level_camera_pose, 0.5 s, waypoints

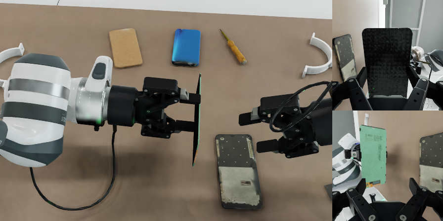R 148 573 397, -86 49 14, 49 87 -6, 88. L 60 583 450, 99 7 -8, 7 -100 3, 78. Camera 717, 0 79 62, 100 -1 0
R537643349414549514549587494088 L515646363599507492507400503078

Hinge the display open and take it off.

R526643353402517514517599497088 L512643364599500486500400500068
